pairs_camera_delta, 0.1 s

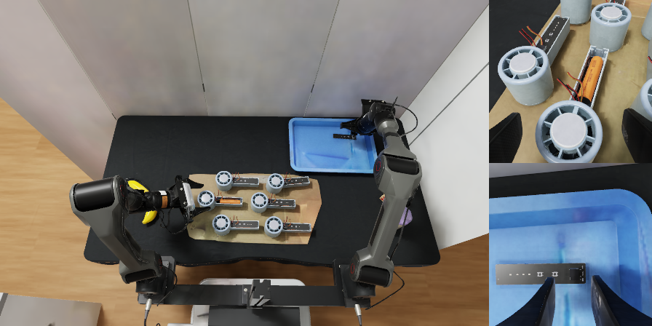R 434 -121 1143, 2 17 99, 100 6 -3, 25. L -138 115 990, 79 1 61, 31 85 -42, 78. Camera 1013, 0 -46 -89

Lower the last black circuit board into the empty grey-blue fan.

R: position x=+1 y=-2 z=-1 rotation rx=+0.3 ry=+0.3 rz=+0.1 grip=-1 | L: rotation rx=+0.1 ry=+0.0 rz=+0.1 grip=-1
